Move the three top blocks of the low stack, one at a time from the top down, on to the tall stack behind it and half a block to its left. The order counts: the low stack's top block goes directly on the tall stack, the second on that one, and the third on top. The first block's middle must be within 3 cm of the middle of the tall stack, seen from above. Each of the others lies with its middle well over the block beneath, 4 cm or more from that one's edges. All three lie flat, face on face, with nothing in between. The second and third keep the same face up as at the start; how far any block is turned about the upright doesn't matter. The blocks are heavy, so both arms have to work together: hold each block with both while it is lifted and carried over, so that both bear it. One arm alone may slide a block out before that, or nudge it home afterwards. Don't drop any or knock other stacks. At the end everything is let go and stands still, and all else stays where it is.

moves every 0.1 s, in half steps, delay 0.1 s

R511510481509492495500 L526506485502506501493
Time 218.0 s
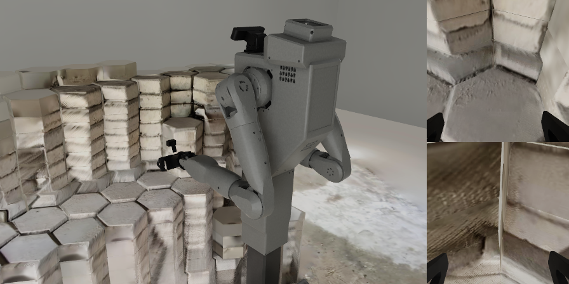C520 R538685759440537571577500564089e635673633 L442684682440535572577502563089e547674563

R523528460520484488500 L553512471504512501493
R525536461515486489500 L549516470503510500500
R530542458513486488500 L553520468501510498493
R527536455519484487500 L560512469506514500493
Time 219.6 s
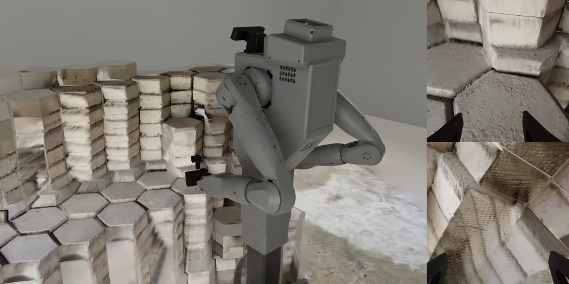C520 R551698733422519560544449574089e671652632 L475693662463527589592500538055e559650530

R524530462515486489500 L546512473504510501500
R528544463513488488500 L550524474501512498493
R528546461520484485500 L559528479503516500493
R520536467515486489500e526482519 L547522485503512500500
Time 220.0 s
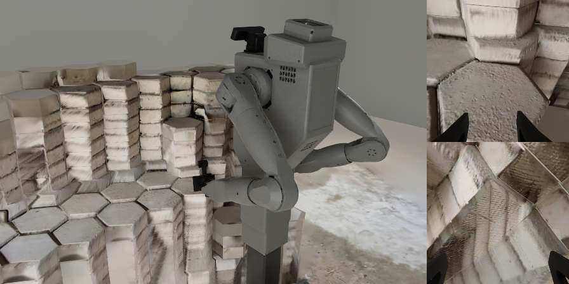C520 R556703726418516555533435568089e676648633 L486697657472523593596500529042e559644524

R521552478512490489500e519492527 L537534497502512501493
R516564484516488490500 L542546512503516500493
R513570485515486489500 L548554517503518500500
R512570492515488489500 L536548522504518501494
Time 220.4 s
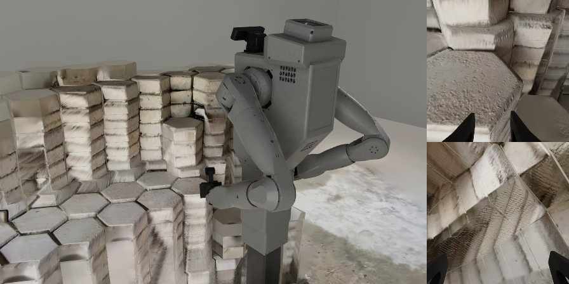C520 R558713721414515549522425563089e678647638 L496705657483523596598499518032e557643523

R509568492516488490500 L533550525504518501494
R506570492516488490500 L537556528504518501500
R509574495515488489500e494520542 L534558528504516501495
R509574495516488490500e493520546 L531560529504516501495e455538522
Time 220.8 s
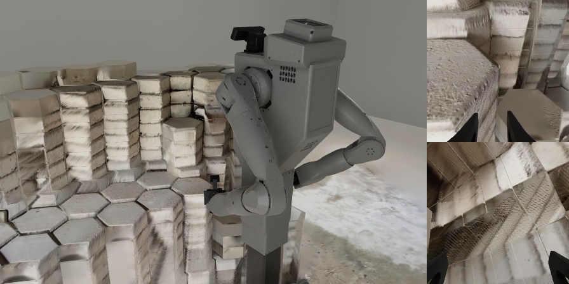C520 R559725719411515544513417555089e677651643 L503716661495521598600500505026e551649526

R510572498517486489500 L527560527504514501500e454538524
R511572499517488489500 L513564522504508501500
R510570498516488490500 L501568517
R508570496516488490500 L506570518
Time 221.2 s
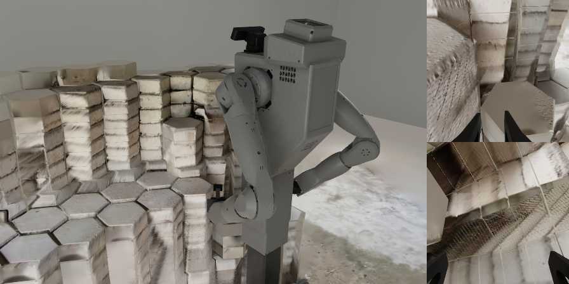C520 R560737718408515537503410544089e674655650 L508729664503519598600500497022e545656531

R508570494515488489500 L507568519
R508568496515490489500 L500568518501494498500
R508566499515490492500 L496568517502492501500
R510566498515490492500 L497570519503492500500e494532547
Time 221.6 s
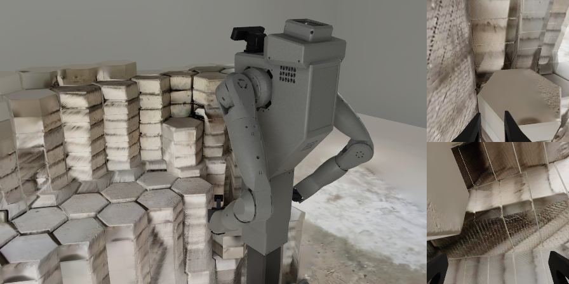C520 R561750716406517531495406534089e670660655 L508744666502519598600500498022e544663539

R508568499516490490500 L500570518501494498500e490532549
R507566498516490490500 L497570519501494498500
R507566498516490490500 L490568515502492501500
R507566498516490490500 L497570519503494500500
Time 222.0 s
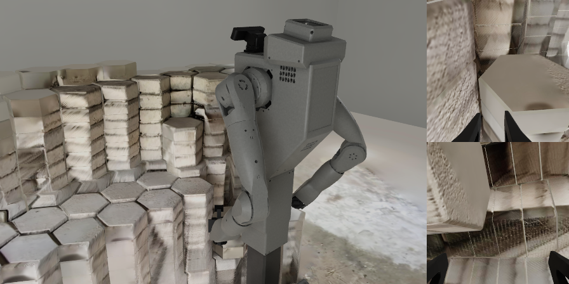C520 R563762715405519525487403522089e664664660 L508759668498519598600500502022e543668548

R505562497513492490500 L500564518501494498500
R503542497508496494500 L499540517
R500534497507496495500 L500530516
R501534496507496495500 L501528514503496500500
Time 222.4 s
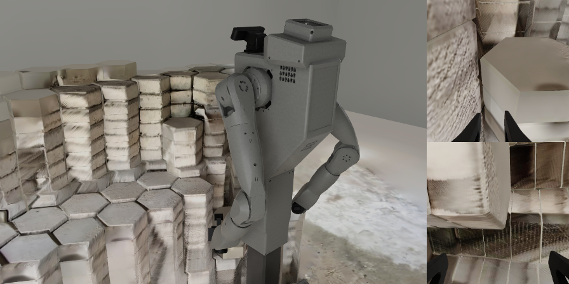C520 R564771715405521521481403513089e659668664 L507770669495519598600500505022e541673558

R501536496507496495500 L501534511
R503528497507498495500 L503522513
R501524496505498497500 L503516513503496500500
R501520493 L502512510
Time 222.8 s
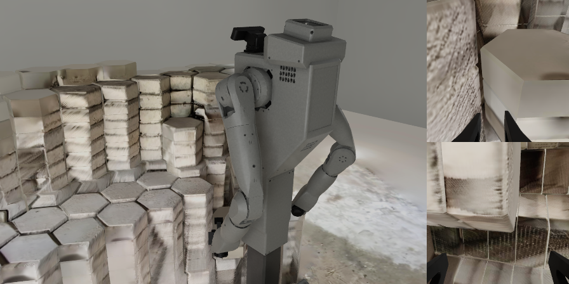C520 R564776715404522519479403508089e656670667 L507776670494519598600500506022e540676563

R500520494503500497500 L504512508
R500516494503498497500 L502510510
R501516493503498497500 L501512508
R501516496503498497500 L501510511
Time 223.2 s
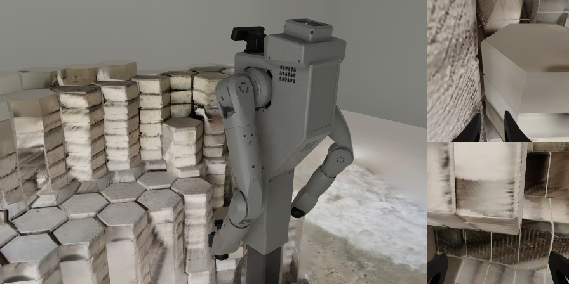C520 R564779714404523518478403505089e653671667 L507779670493519598600500507022e539677566

R503514497 L502504510
R501508496 L504498508
R500506494 L505494507
R501506493 L505496507
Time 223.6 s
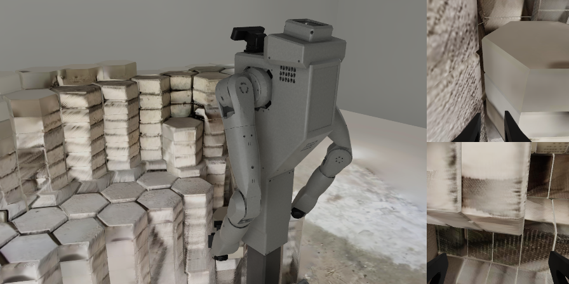C520 R564780714404524517477403504089e652672668 L506781671493519598600501507022e538678568

R501504493 L505496504
R501504493 L503498503
R501504496
R501504498
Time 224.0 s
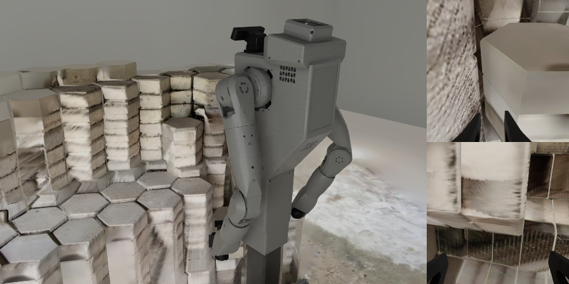C520 R564780714404523517477403504089e652672668 L507781671493518598600500507022e539678569

hold
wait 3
L500502516
L500506531500498500500
L500508544
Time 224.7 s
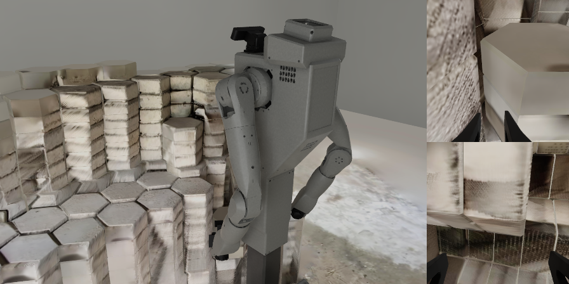C520 R564780714404524518477403504089e652672668 L507781672492518598600500508022e539678570

L499506548
L498504530
L496506523
L498508522
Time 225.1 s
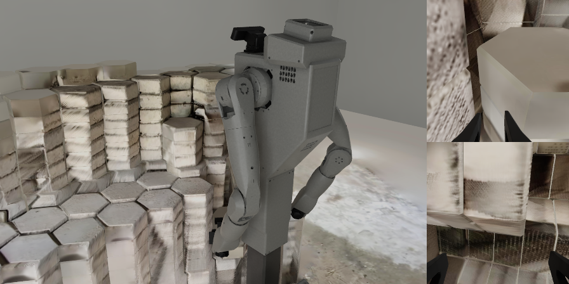C520 R564780714404524518477403504089e652672668 L507781680491517598600500509022e538679576

L499508523
L499504517
L499500510500500500513
L500502503498498499513
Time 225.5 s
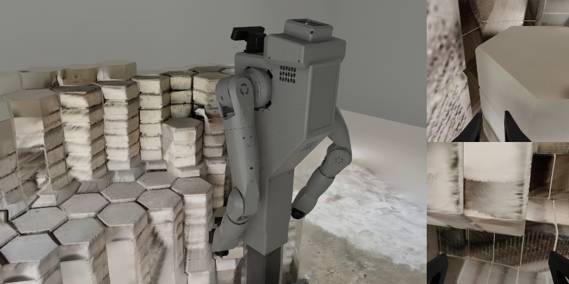C520 R564780714404524518477403504089e652672668 L507782683491517598600500509024e538680579

L500504497498500499509
Le491500495
hold
L500504497
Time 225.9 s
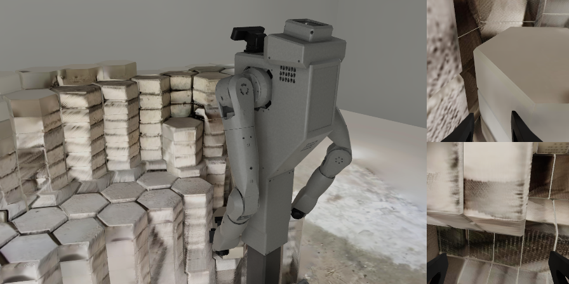C520 R564780714404524518477403504089e652672668 L508782684492518598600500508034e538680579

L491502498
L497500500500500500509
L502500501500500500509
L502500501500500500506
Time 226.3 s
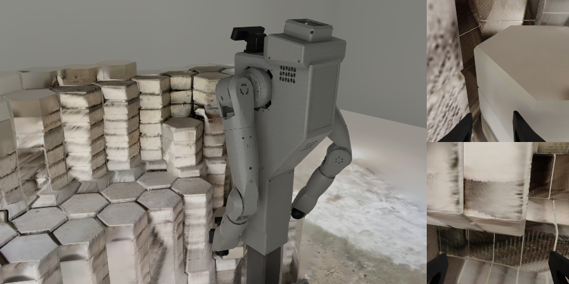C520 R564780714404524518477403504089e652672668 L507783683492518598600500509039e537680579

hold
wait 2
L503500500500500500509
L506500500500500500509
L508500499500500500515
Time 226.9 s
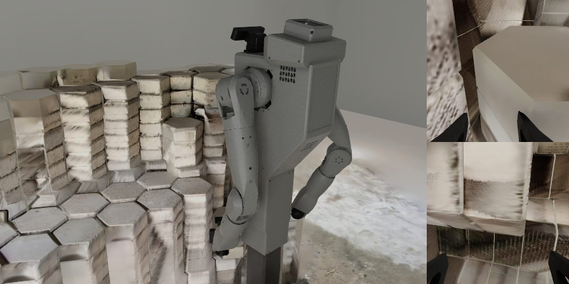C520 R564780714404524518477403504089e652672668 L508783683492518598600500508047e537680579

L508500499500498500511
L509500502500498500517
L507498501500498500517
L509498502500498500525
